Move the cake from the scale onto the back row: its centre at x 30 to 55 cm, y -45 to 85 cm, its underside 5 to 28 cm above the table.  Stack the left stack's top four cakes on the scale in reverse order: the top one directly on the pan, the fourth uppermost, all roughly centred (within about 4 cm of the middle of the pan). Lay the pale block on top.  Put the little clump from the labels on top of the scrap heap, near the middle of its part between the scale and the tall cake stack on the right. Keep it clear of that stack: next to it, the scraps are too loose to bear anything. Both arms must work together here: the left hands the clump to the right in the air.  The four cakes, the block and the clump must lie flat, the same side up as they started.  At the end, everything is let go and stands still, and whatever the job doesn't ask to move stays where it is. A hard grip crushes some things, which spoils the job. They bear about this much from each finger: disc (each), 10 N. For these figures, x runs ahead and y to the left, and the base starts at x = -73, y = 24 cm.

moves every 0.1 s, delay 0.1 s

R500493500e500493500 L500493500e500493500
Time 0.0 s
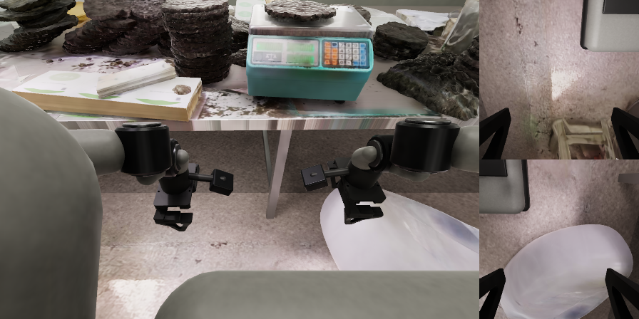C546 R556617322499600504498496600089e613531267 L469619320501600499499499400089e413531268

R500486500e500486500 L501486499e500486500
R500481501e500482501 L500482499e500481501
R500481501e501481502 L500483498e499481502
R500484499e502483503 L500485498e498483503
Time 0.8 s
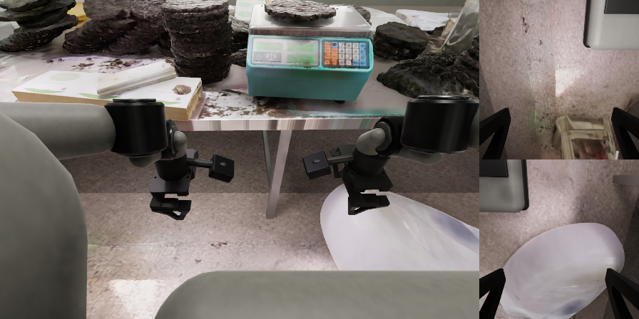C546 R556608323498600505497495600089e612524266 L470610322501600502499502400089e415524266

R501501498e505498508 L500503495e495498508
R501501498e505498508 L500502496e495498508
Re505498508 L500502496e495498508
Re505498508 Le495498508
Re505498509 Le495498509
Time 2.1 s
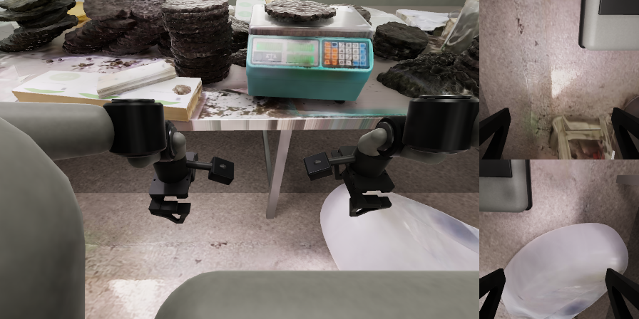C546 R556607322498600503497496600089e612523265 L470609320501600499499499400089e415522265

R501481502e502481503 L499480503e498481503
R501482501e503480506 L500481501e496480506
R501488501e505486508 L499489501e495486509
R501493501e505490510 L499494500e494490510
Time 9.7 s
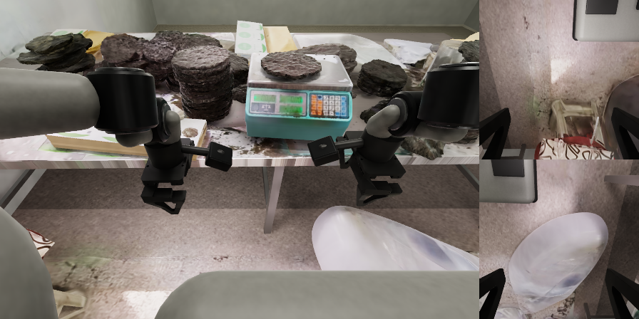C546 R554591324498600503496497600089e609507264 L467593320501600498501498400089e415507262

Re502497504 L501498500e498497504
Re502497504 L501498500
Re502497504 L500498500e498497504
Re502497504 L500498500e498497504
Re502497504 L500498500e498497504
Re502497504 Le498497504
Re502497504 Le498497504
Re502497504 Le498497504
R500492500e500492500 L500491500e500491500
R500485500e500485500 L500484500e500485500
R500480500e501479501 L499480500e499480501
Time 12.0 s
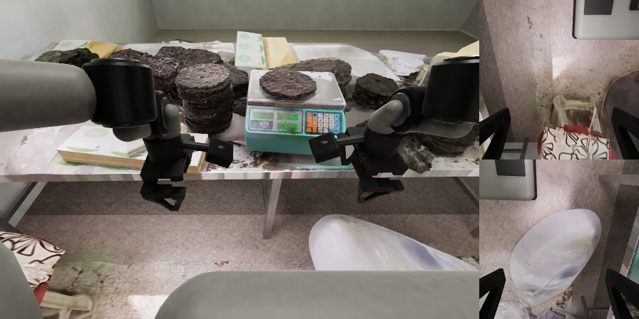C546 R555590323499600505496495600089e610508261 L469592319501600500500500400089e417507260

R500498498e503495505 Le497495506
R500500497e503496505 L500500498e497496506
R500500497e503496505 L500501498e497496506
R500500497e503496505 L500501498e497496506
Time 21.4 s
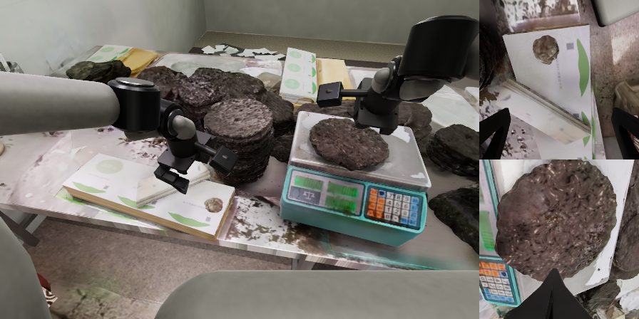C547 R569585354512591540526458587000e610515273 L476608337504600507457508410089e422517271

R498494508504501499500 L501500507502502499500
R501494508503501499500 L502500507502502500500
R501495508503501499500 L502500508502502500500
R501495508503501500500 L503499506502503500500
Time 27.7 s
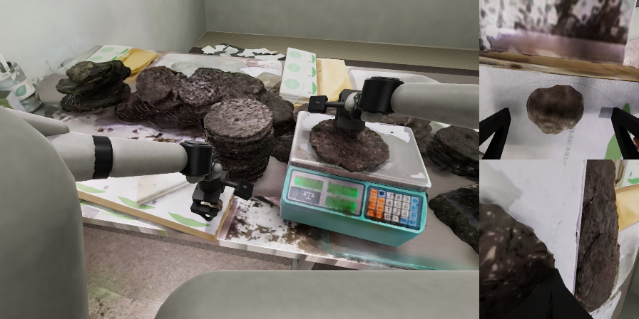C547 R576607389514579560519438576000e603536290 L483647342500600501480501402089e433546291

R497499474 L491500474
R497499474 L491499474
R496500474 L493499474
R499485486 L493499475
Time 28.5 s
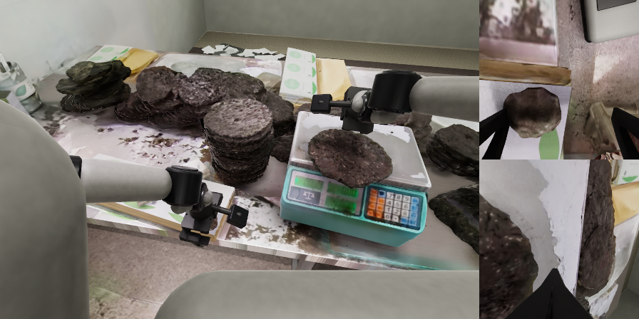C547 R574598380515578561518437575000e607529284 L479647325500600501479501402089e426542284

R502477498 L502482507507502497500
R502488499 L501492505514503496500
R500501495 L499500501518503495490
R500504494 L500505496518503495490
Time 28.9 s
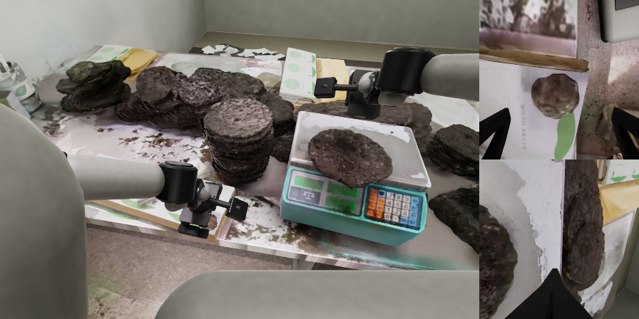C547 R575590381515577562518436575000e607525282 L480642329504599515478515404087e424539281

R500503494 L500505497518503494490
R500503494 L500505498518503494500
R500502496 L501503496510502497500
R501500498 L502503495509502497494
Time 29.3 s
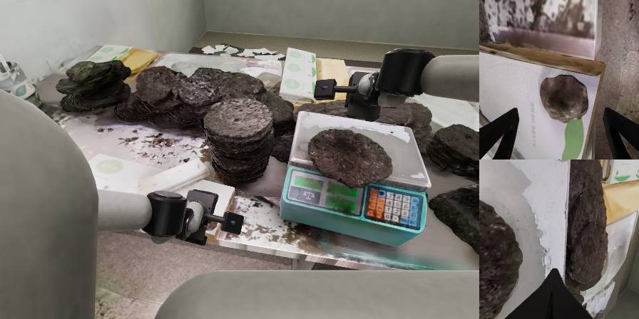C547 R575590380515578561519437576000e607525282 L479644329511592539477540411075e421543276

L504501500515503495494
L501502498511502496500
L501506493509503497495
L500504499514503496495
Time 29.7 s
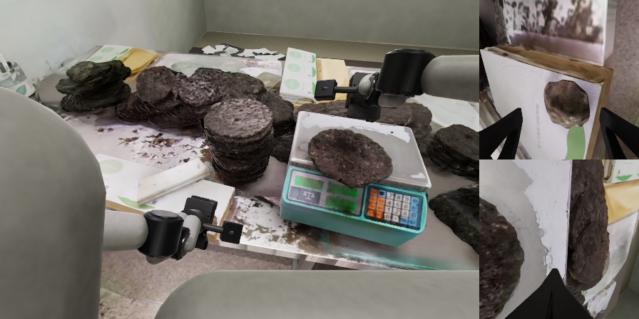C547 R575591380515578560519438576000e607525282 L480644330516583553477556420067e420546274

L499504497510502497500
R500500500 L500500500500500500500
L500500500500500500500
L504490507
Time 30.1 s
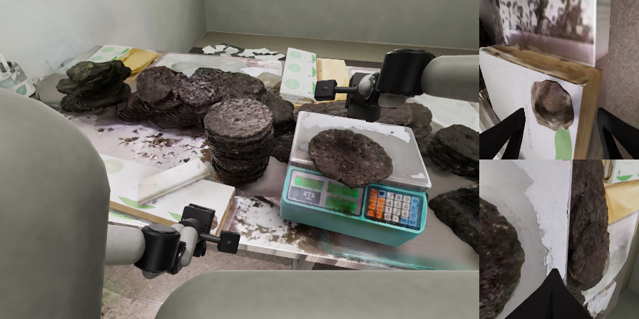C547 R575591380515578560519438576000e607525282 L479647329517580557477559423063e420548273

L505494504503501498500
L503498499
L503498499
L503498500
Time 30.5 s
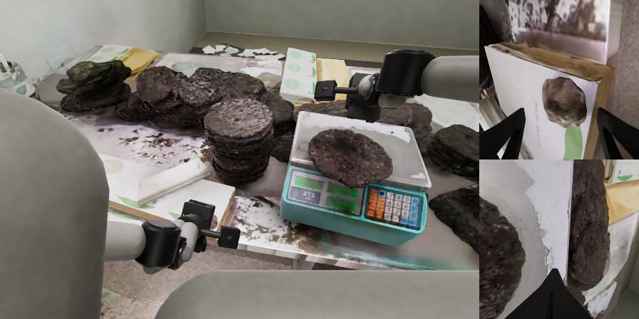C547 R575591380515579560519438576000e607525282 L479645330517579558478561424063e420548273

L503497500
L502497500
L502497501
L501498501
hold
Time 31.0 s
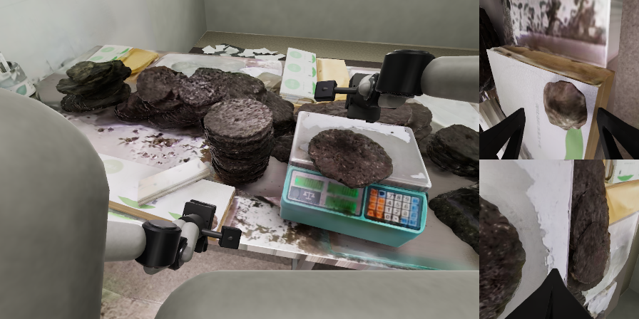C547 R575591379515579560519438576000e607525282 L480645330518579558478561424063e420548273

hold
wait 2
L502505499500501501515
L503512498499502501515
L503515499498502501509
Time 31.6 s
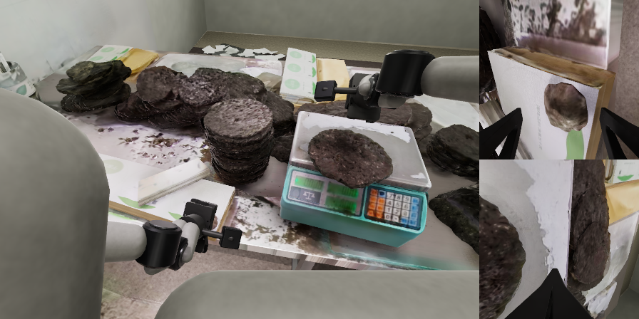C547 R575591379515579560519438576000e607525282 L481646330519579559477561425072e420548273

L500513500
L500509502498500501500
L499509500
L499506498501500500490
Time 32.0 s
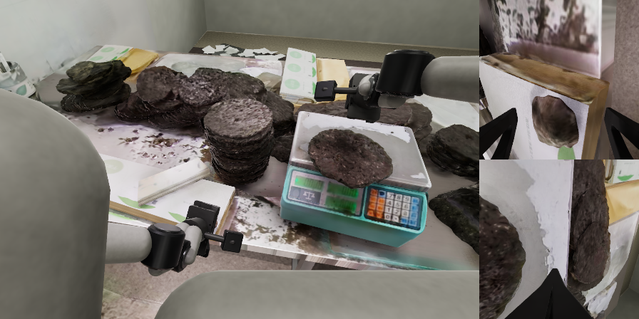C547 R575591379515579560519438576000e607525282 L482650330519580557476560424077e421551274

L498502495504500499490
L497500494507500498485e495508489
L497498495508500498491e494509487
L496498494507499498486
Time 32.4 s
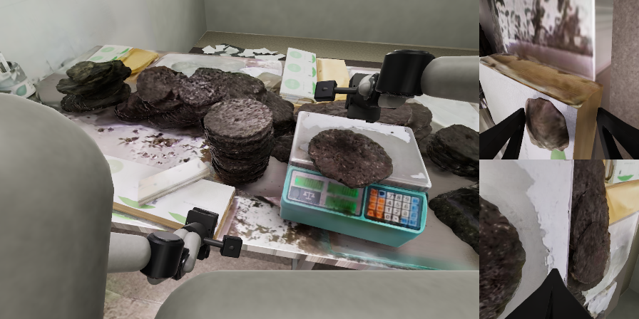C547 R575591379515579560519438576000e607525282 L481651329521576562477565428060e420554273

L497497494507499498492
L497497496507499498489
L497497498507500498494
L496496498510500497493e494512483
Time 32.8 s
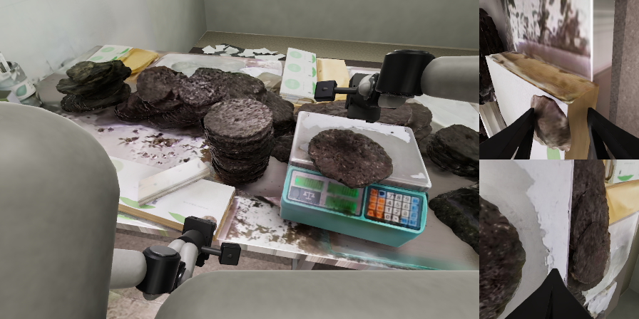C547 R575591379515579560519438576000e607525282 L481650327523569569480573435044e419557269

L496493498514499496500e494516479
L494492497516498496494
L496492495516499496500
L496492495516500495494
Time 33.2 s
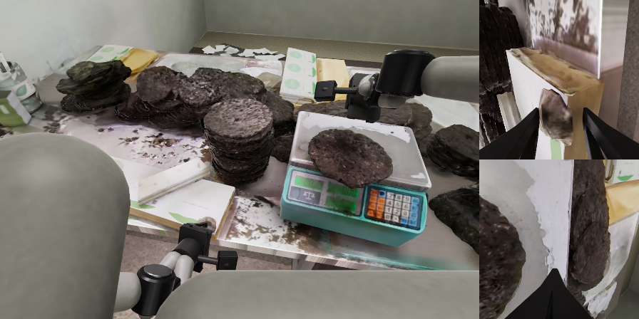C547 R575591379515579560519438576000e607525282 L481648326526554580484584449037e417564260

L497492492516500495495
L498494492510499497483
L500496491503499498485
L501494495499500499476
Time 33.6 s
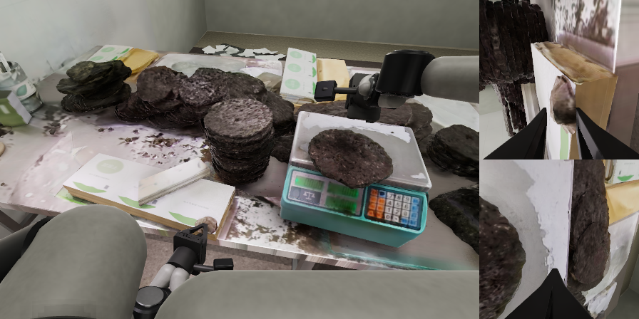C547 R575591379515579560519438576000e607525282 L480646325529537588489593464020e416574244

L498492500500500501484
L498495501e498497496
L497498500e499499496
L498501498
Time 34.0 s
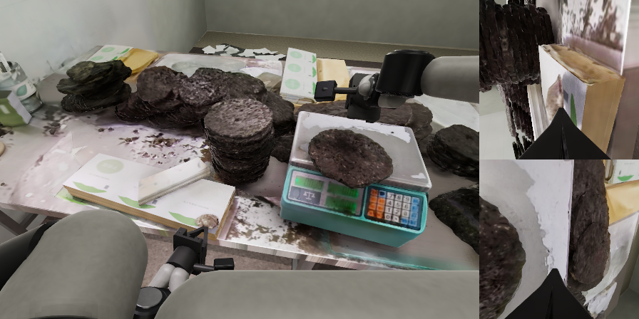C547 R575591379515579560519438576000e607525282 L480643325529536589489593466000e415573244

L500503496
L500502498
L500502498
L500501498
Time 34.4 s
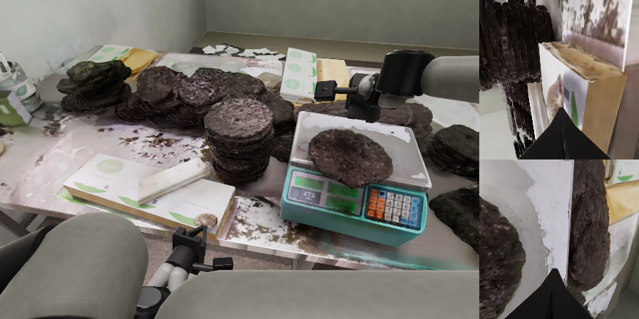C547 R575591379515579560519438576000e607525282 L479643325529536589489593466000e415574243

hold
hold
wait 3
L498499496
L497499493
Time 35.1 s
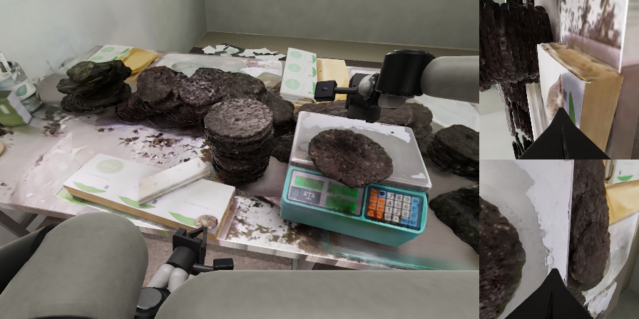C547 R575591379515579560519438576000e607525282 L479643324529537588489593465000e415573243

L497498490
L497497491
L498500496501500499514
L500504500501500499513
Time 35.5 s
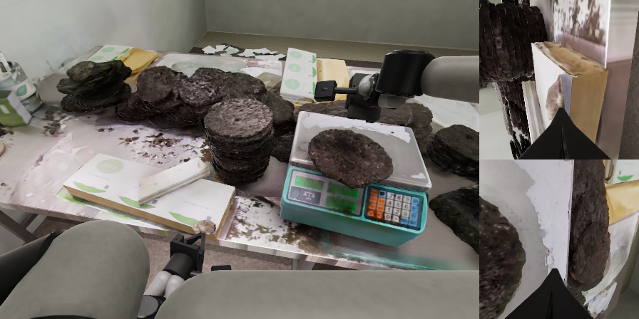C547 R575591379515579560519438576000e607525282 L478644321528538588488592464001e414573241

L502505503501500499526
L500505504502500500515
L500501504502501500509
L501499505e503506491
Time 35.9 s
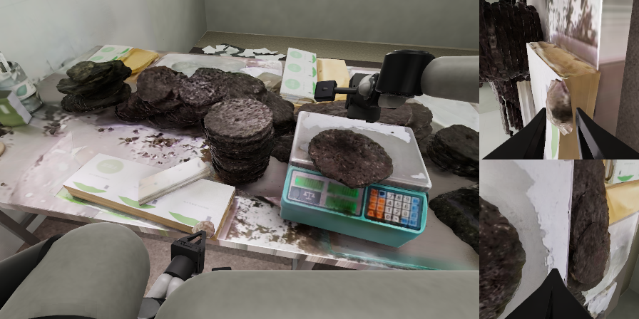C547 R575591379515579560519438576000e607525282 L478647321528538588489592463026e415575240

L502498507e503507490
L504498505
L506499503
L504498506
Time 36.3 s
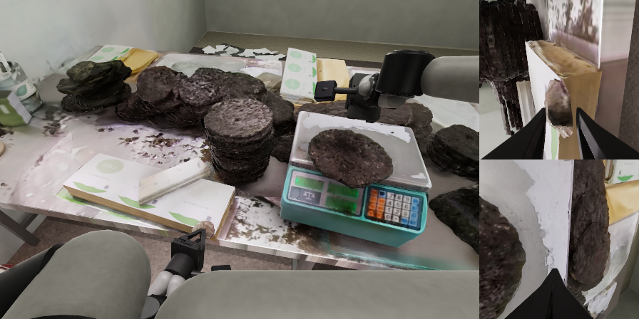C547 R575591379515579560519438576000e607525282 L478648322528538588489593464026e416577238

L503497505
L501497504
L500498503e502502495
L500498503e502502495
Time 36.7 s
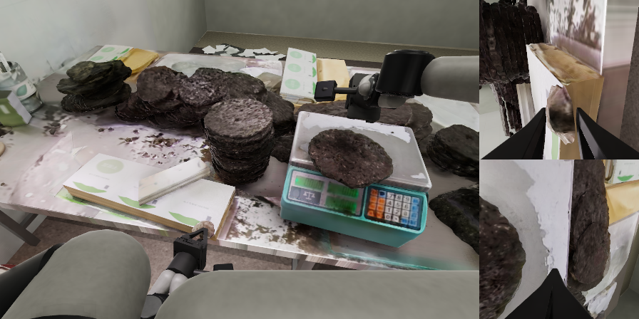C547 R575591379515579560519438576000e607525282 L479647323529538588489593464026e417578237

L501498501
L504497500
L502496501
L501497501
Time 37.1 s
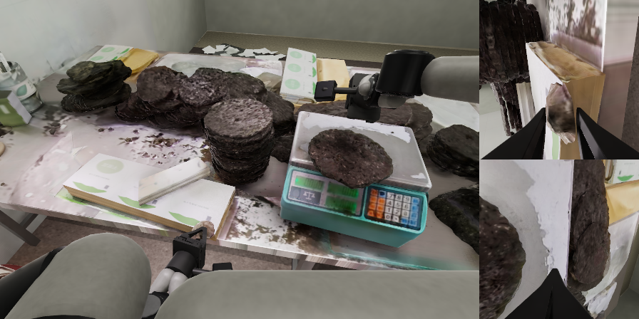C547 R575591379515579560519438576000e607525282 L479648324528537588489593464026e417579236

L500497501
hold
hold
L499499501
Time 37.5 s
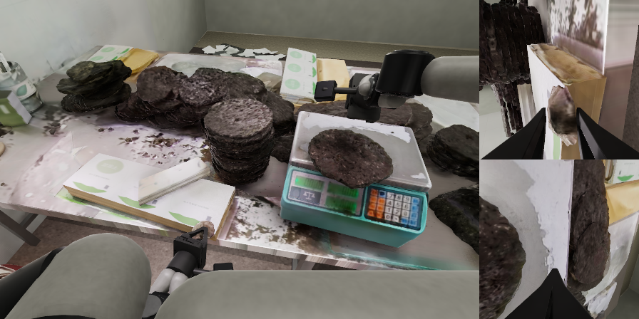C547 R575591379515579560519438576000e607525282 L479647324529537588489593465026e417579236

L499498501
hold
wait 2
L500494500
L500490500
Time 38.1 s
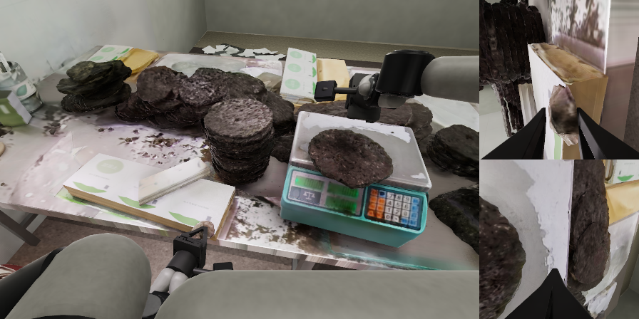C547 R575591379515579560519438576000e607525282 L479647324529537588489593465026e417579236

L499491499500499500495
L496495499499499501495
L497498499499499501492
L498499499499499501492
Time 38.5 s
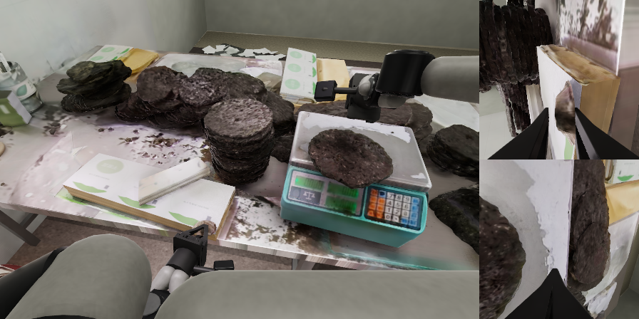C547 R575591379515579560519438576000e607525282 L480643324530536589489593466020e416577237

L498501499499500500492
L498501499499500500494
L498500500500500500495
L498500500500499500495
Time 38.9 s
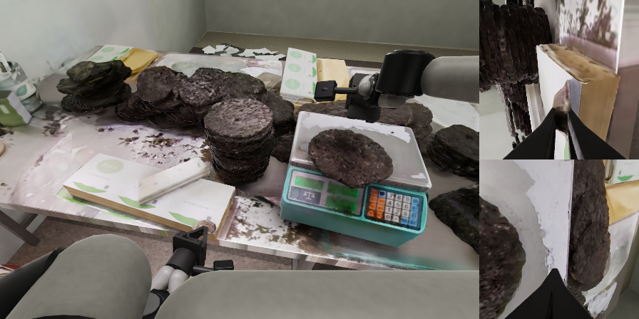C547 R575591379515579560519438576000e607525282 L480643324529536588489593465009e416576237

L499500500500499500495
L499500500500500500495
L499499500500500500495
L499500500500500500506
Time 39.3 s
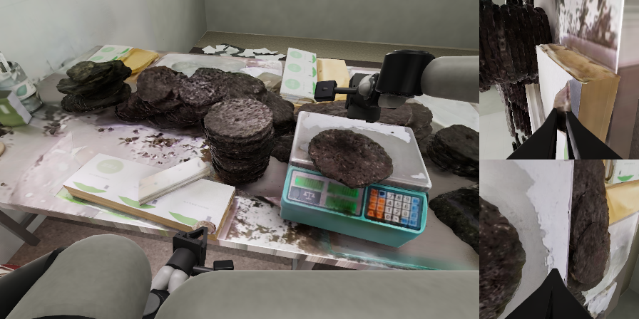C547 R575591379515579560519438576000e607525282 L480644324529537588489593465007e416576237

hold
hold
hold
hold
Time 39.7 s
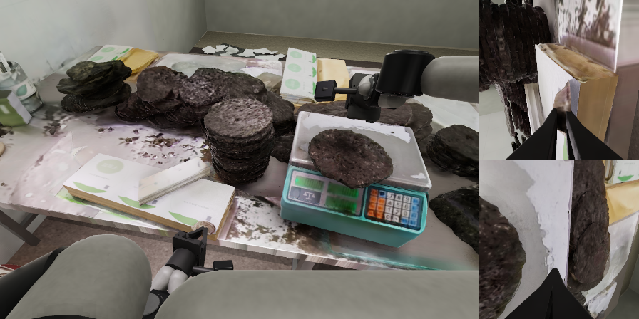C547 R575591379515579560519438576000e607525282 L479644324529537588489593465007e415576237

R501496496503495501514 L502484503
R502494492506489501507 L504470506
R506494491506489501506 L506465507
R509493491506490501500 L506467508
R506491491507488501500 L508467508
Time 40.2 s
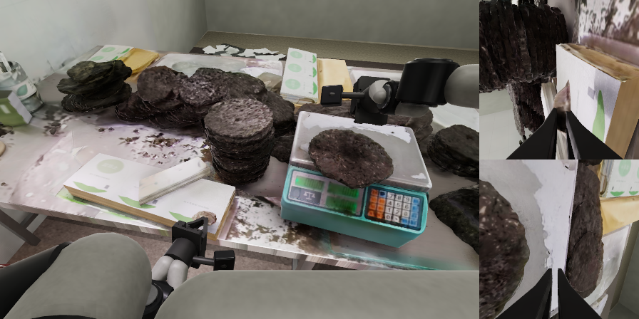C547 R575590377505575566511434575005e611522275 L481634326529535589489594466007e413570241

R506493490507489501500 L508465511
R507493491506490501507 L509461518503503500500
R505492491507488501507 L514461518504506499500
R505492491507488501505 L517464515504507498500
